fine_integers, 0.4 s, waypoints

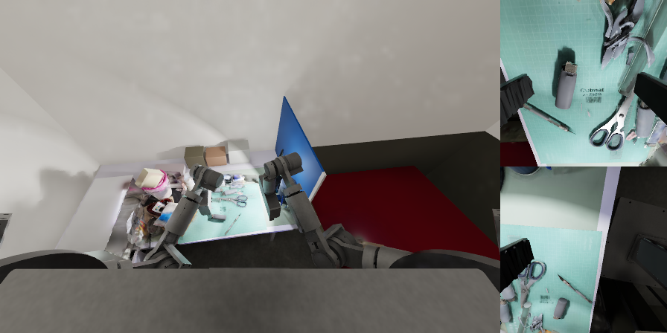R 425 -90 153, 2 -7 -100, -98 -22 0, 96. L 469 205 84, 0 0 -100, 99 13 0, 96. Base. Camera 62 -1 898, 64 0 -77, 0 -100 0
42488,-9001,15281,24161,-19345,862,9600,46948,20502,8394,-20712,-23615,13,9597,0,0,0

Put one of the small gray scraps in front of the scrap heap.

42485,-8995,15289,24150,-19362,873,9600,47542,18355,7487,-19983,-24228,5,6598,0,0,0
